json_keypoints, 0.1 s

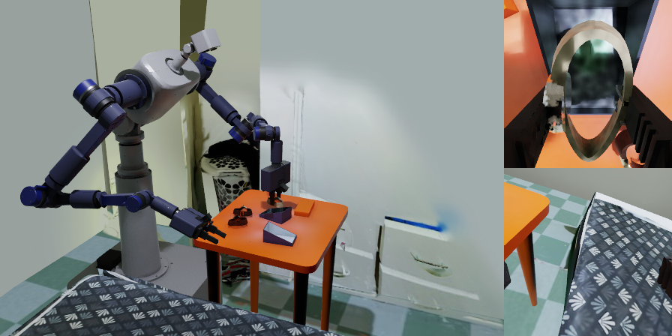R 434 -420 113, 93 0 -37, 11 -96 27, 82. L 497 7 78, 0 0 -100, -30 -95 0, 37. Camera 1010 -1676 858, -32 88 -34, 94 34 0
{"right": {"points": [322.3, -420.7, 156.8, 428.2, -371.4, 99.0, 439.5, -468.9, 126.3]}, "left": {"points": [497.6, 7.1, 197.5, 488.8, -20.2, 77.6, 506.0, 33.6, 77.4]}}

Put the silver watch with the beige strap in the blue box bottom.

{"right": {"points": [323.3, -422.3, 158.2, 429.2, -373.1, 100.3, 440.5, -470.6, 127.9]}, "left": {"points": [497.5, 6.6, 185.6, 490.0, -15.4, 65.7, 503.8, 27.6, 65.4]}}
